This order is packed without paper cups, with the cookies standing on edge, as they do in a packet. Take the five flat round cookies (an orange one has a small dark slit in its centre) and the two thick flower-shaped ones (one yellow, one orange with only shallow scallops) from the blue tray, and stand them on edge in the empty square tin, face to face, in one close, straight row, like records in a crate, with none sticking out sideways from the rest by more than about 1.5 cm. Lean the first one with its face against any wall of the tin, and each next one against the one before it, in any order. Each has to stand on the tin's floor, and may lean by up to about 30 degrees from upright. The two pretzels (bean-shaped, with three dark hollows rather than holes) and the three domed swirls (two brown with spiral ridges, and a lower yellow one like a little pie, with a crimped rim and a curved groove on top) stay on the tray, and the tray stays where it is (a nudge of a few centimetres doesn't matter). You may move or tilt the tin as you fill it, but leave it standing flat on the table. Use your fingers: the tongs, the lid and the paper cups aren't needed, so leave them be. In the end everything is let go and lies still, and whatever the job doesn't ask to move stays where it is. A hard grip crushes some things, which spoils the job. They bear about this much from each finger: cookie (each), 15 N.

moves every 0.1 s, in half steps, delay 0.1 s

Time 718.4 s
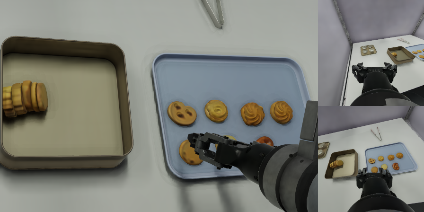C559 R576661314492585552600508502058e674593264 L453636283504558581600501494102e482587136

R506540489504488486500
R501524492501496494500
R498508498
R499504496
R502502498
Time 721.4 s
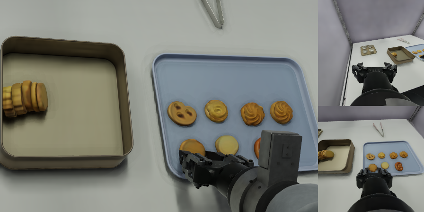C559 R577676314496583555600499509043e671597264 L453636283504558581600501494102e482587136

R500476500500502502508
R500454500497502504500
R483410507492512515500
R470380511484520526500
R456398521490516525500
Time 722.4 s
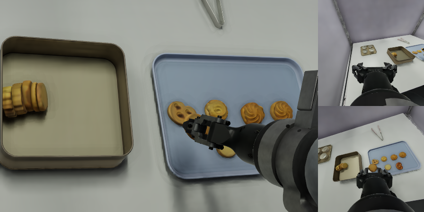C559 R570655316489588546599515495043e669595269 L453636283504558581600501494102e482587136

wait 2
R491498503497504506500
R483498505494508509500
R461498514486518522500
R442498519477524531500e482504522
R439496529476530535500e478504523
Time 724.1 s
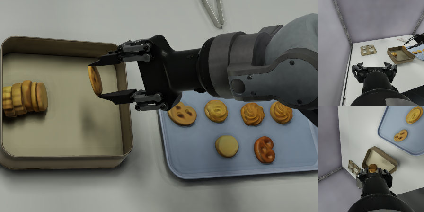C559 R530654329441579519544551426043e652611268 L453636283504558581600501494102e482587136

R466528499482520522500e447562435
R477520494488512514500
R490514496493506505500
R498504502
Re488512486
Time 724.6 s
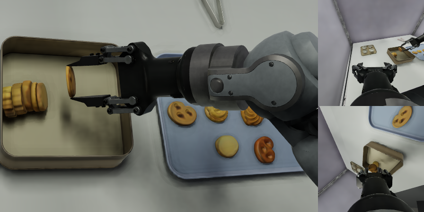C559 R524658329434573518529547417043e645620258 L453636283504558581600501494102e482587136

Re488510486
R499502496
hold
hold
hold
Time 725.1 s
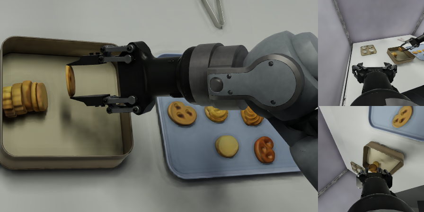C559 R524658329434573518528547416043e643622257 L453636283504558581600501494102e482587136

hold
hold
hold
R496510499
R494524499
R490548498
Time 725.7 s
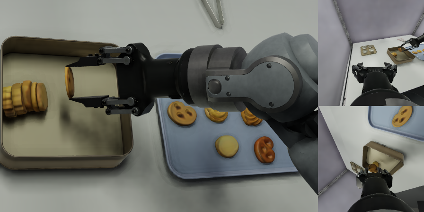C559 R524659329434572519528547416043e642622256 L453636283504558581600501494102e482587136

R486564496e470522469
R483562493e464524470
R479548493
R484526499
R488512498
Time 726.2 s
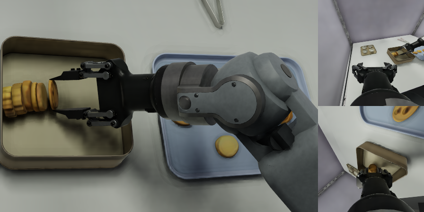C559 R520671329434573519528547416043e637626252 L453636283504558581600501494102e482587136

R490506498
R492504499
R494502499500500500514
R498502502500500500508
R500502502500500500505
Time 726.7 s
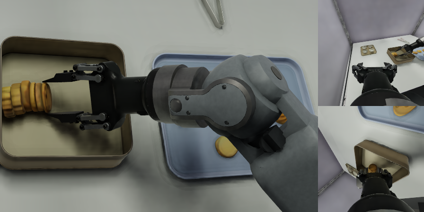C559 R518672328434573518528547416049e636626252 L453636283504558581600501494102e482587136

hold
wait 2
R506490501
R512478502
R532446505508492487500
R547420507518484476500
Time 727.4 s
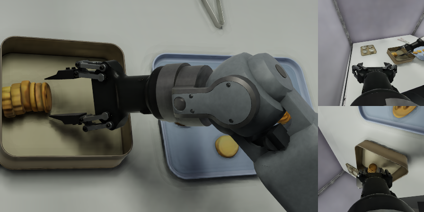C559 R520670328435574517530546416052e637625253 L453636283504558581600501494102e482587136

R562410506525476472508
R575424498525474468508
R590450492526474466506
R596468485526474466500
R601488477524474463500
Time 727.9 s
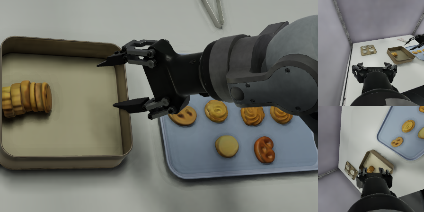C559 R539654327453586522558549435058e650615264 L453636283504558581600501494102e482587136

R601492477524474465500
R601496475522474465500e578432506
R605498476522474463500e578426504
R605496478524472463500
R603496474522474465500
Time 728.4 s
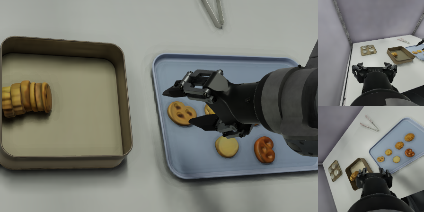C559 R564654323476591533584536460058e667600265 L453636283504558581600501494102e482587136

R604502472522474465500
R602510471522474463500
R586538471520474465500
R569560472519476467500
R543570474513480472500
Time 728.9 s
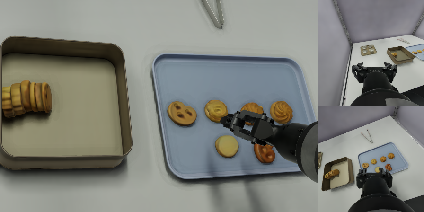C559 R588657319496587550598512487058e680588257 L453636283504558581600501494102e482587136

R522570479508484477500
R506544491506490487500
R502526490501496494500
R501508496
R500504498
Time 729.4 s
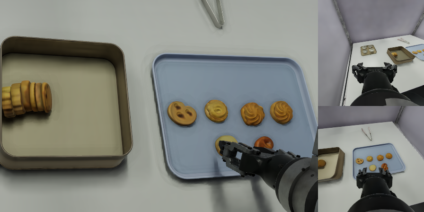C559 R593668317502583555600499497058e680590255 L453636283504558581600501494102e482587136

hold
hold
R499514504500500500495
R500524512500500500495
R502534512
R502538512
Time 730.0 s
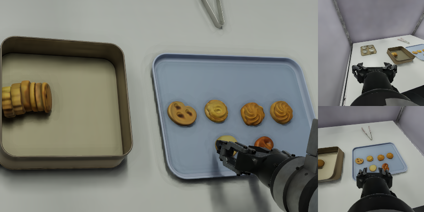C559 R593671318502583556600499497055e679591255 L453636283504558581600501494102e482587136

R501530504
R504518501
R500506498500500500495
R500504498500500500495
R500502498500500500495
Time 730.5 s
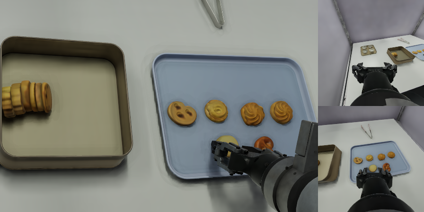C559 R593676319502583556600499497052e678592255 L453636283504558581600501494102e482587136

R500502500500500500495
R500500500500500500495
R500500500500500500495
R500500500500500500495
R500500500500500500495
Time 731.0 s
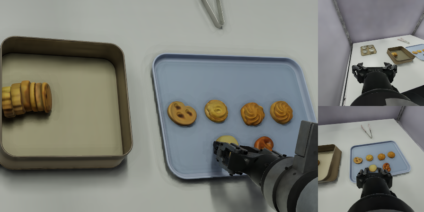C559 R593676319503583556600499497044e678592255 L453636283504558581600501494102e482587136

R500500500500500500495
hold
hold
hold
R500478500498502502495
R500456500497504504495
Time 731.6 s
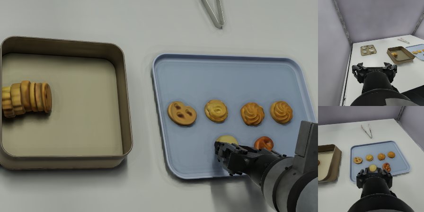C559 R593676319502584555600499497040e679592255 L453636283504558581600501494102e482587136

R485408508494510515495
R470378509486518526508
R460394522492514523500
R458436522498510516500
R474478508499504508500
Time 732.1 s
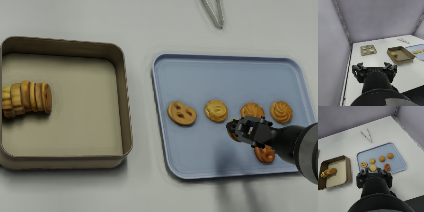C559 R588657319496588546598512486040e680588258 L453636283504558581600501494102e482587136

R489488508
R499496504
R500496502
R500496502
R500496502
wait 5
R489500502495504503500
R479500503493508509500
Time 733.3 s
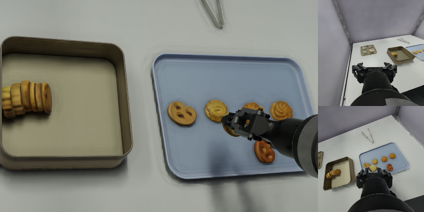C559 R585655320494589546598515485040e678590260 L453636283504558581600501494102e482587136

R449498512487518520500
R426498517479524531500
R413496523476528535500e457528540
R417496525476530535500e460524536
R417496525476528535500
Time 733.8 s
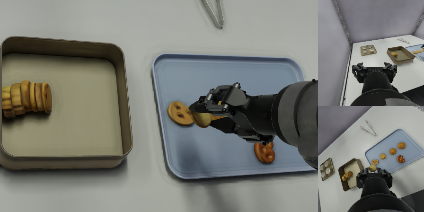C559 R569654322480592533587532464040e670596265 L453636283504558581600501494102e482587136

R415498523474530534500
R415500523474530534500
R414502519474530536500e458534508
R416506517474530536500e458536499
R418508517474528534500
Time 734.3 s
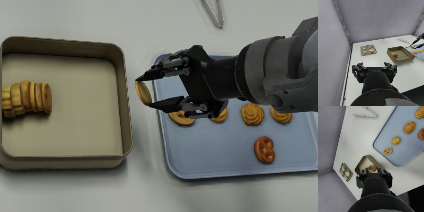C559 R547652327457588521561545435040e659605269 L453636283504558581600501494102e482587136

R418518509472528534500
R420526508472528534500
R437532500478524527500e434570441
R454534497482520522500e436566433
R469524491488512514500
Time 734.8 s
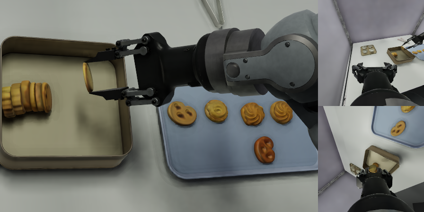C559 R528656330438577516532544416040e647617262 L453636283504558581600501494102e482587136

R488516496493506507500
R496506501
R498506498e486512486
R498504498e486510488
R499504496
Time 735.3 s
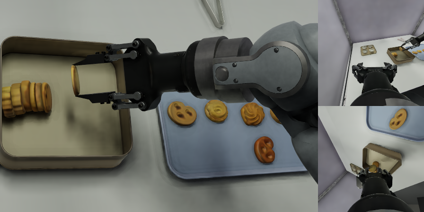C559 R526658329435574516527542413040e642622257 L453636283504558581600501494102e482587136

R498504498
R500504498
hold
hold
hold
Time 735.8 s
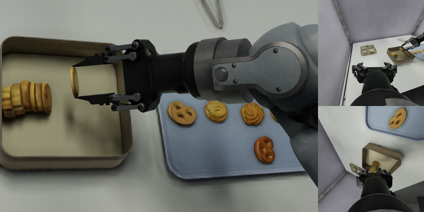C559 R526658329435574515526541413040e641623256 L453636283504558581600501494102e482587136

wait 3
R496512499
R494526499
R490548498
R486562496e470520471
R481560493e464522472
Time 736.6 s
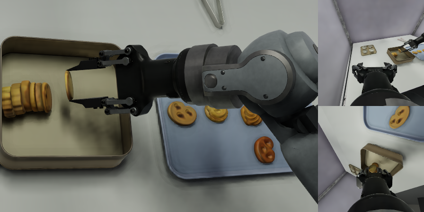C559 R524664329435574516527542413040e639624254 L453636283504558581600501494102e482587136

R477548492
R484526499
R488512496
R490504498
R490502498
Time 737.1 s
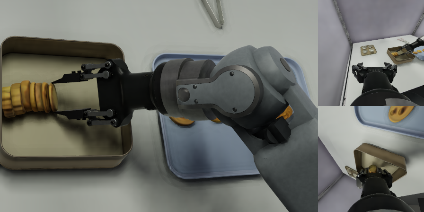C559 R521672328435574515526541413040e634627251 L453636283504558581600501494102e482587136

R494502499500500500514
R496502499500500500508
R498502502500500500505
hold
hold
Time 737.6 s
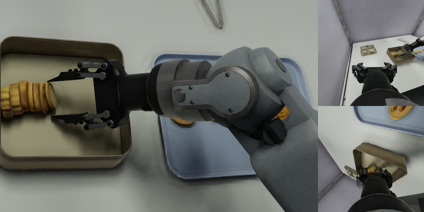C559 R520673328435574515526541413049e633627251 L453636283504558581600501494102e482587136

hold
hold
R506484501
R512470502
R531430507
R547400509
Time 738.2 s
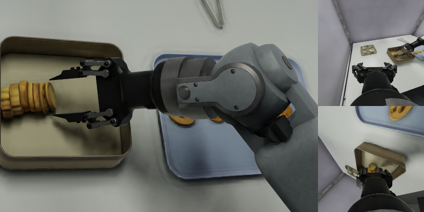C559 R521669327435574514527540412049e635626252 L453636283504558581600501494102e482587136

R570394515
R587406514e547482495
R607438513502502498533e554482478
R614460510502502500533
R602482506502500500524
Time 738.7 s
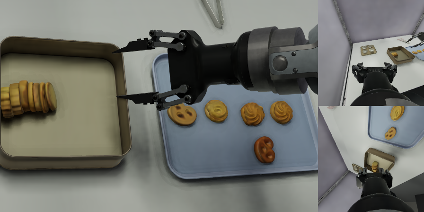C559 R541649330434574515527541413066e646622252 L453636283504558581600501494102e482587136

R584490505502500498507
R551496500
R526498500e502502486
R508498499e491508491
R502498498
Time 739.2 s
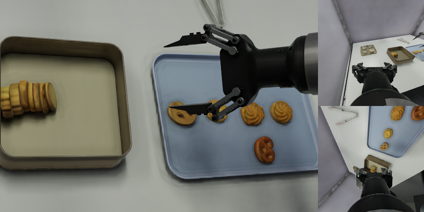C559 R555647331435574515527541413081e654619247 L453636283504558581600501494102e482587136

hold
hold
hold
hold
hold
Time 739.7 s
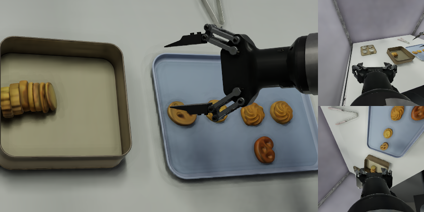C559 R555647331435574515527541413081e654619246 L453636283504558581600501494102e482587136

hold
hold
hold
hold
hold
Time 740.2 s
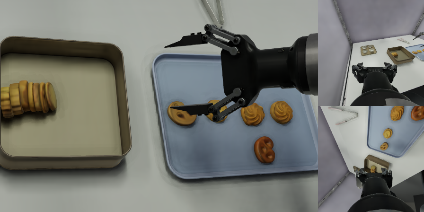C559 R555647331435574515527541413081e654620246 L453636283504558581600501494102e482587136

hold
hold
hold
hold
hold
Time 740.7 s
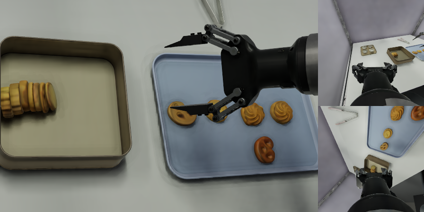C559 R555647331435574515527541413081e654620246 L453636283504558581600501494102e482587136

done
